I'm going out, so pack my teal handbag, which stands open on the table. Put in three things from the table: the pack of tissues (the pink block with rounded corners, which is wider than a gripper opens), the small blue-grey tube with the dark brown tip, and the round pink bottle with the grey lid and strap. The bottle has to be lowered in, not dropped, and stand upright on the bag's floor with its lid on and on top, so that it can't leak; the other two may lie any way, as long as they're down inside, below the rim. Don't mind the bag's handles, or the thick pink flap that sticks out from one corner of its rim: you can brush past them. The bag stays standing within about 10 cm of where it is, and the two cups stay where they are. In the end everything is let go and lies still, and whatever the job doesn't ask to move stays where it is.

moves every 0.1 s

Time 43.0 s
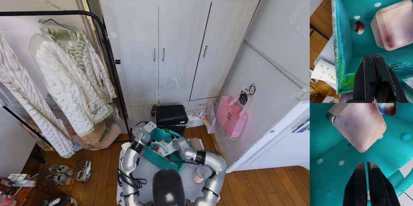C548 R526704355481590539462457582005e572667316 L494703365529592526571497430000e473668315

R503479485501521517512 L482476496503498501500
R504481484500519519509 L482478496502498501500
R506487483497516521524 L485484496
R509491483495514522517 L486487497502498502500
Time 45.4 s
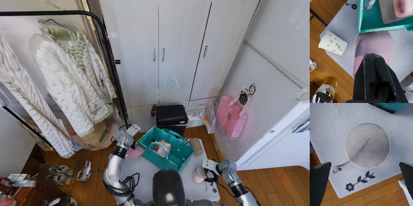C548 R576726324463592512534502594081e600685274 L474697355529593524576492436000e459661305

R498497501 L500493502
L500493503
R499500498 L500493503
R499500498 L500492503
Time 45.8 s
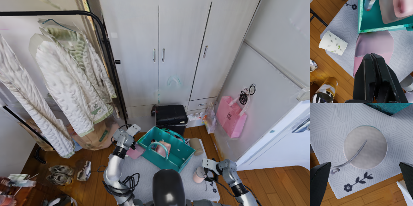C548 R576726325462592512533501594081e600684274 L474697355529593524576493436000e459660305

L499494503
L499497502
hold
hold
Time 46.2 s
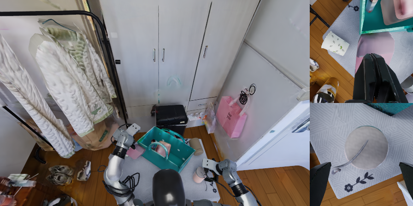C548 R576726324462592511533502594081e600684274 L473696356528592526577494436000e460660304

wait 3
R496510502
R494518504
R494517503
R493517501
